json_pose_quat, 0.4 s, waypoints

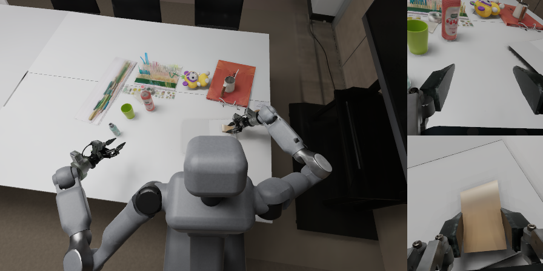R 514 -119 30, 12 63 -77, 98 -19 0, 44. L 327 477 196, 80 -48 -37, -43 -88 21, 69. Camera -155 27 1206, 46 1 -89, 3 -100 1
{"right": {"position": [0.514, -0.119, 0.030], "rotation": [0.217, -0.724, -0.599, -0.265], "gripper": 0.044}, "left": {"position": [0.327, 0.477, 0.196], "rotation": [0.208, 0.817, -0.130, 0.522], "gripper": 0.069}}

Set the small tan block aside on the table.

{"right": {"position": [0.513, -0.117, 0.031], "rotation": [0.219, -0.721, -0.601, -0.266], "gripper": 0.000}, "left": {"gripper": 0.068}}
